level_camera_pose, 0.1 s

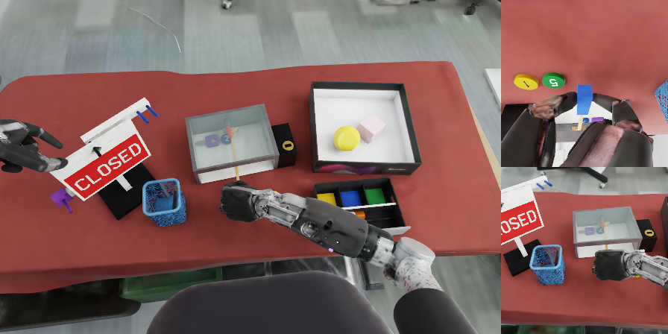R -27 729 284, -15 84 53, -98 -4 -21, 18, tips 19 17 141, 20 61 144, 4 36 88, -12 31 84, -31 31 83. L -341 500 289, 61 75 24, -51 14 85, 31, tips 14 16 140, 13 71 146, 15 37 84, 30 31 80, 47 27 75. Camera 766, -1 89 46, 100 1 0
R493682321485584553402496479018t500500500i500500500m500500500r500500500l500500500 L415625322561575524449514585031t500500500i500500500m500500500r500500500l500500500

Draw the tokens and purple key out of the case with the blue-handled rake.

R494682322486583554402496480000t500499500 L415625322561575524449514585035
